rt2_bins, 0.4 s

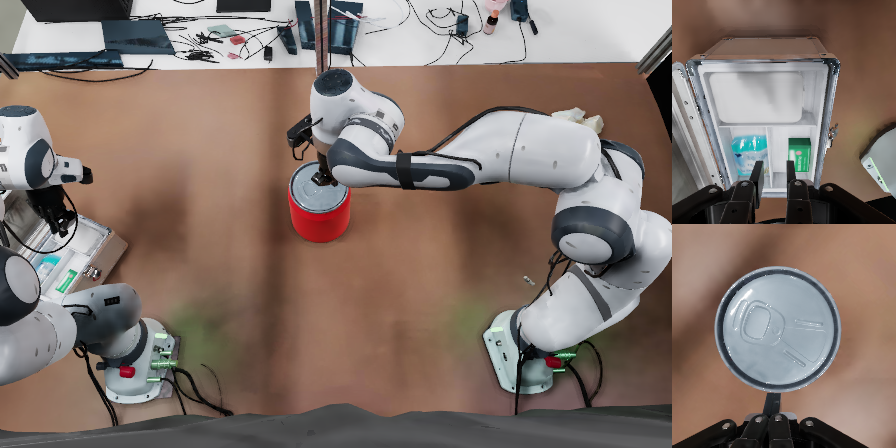R 343 -13 303, 0 -1 -100, 71 -71 0, 0. L 263 700 209, -38 18 -91, -43 -90 0, 22. Camera -181 3 1245, 40 -2 -92, -2 -100 1

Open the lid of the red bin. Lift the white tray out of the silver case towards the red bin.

0 126 132 127 130 129 130 255 128 128 128 128 128 128 190
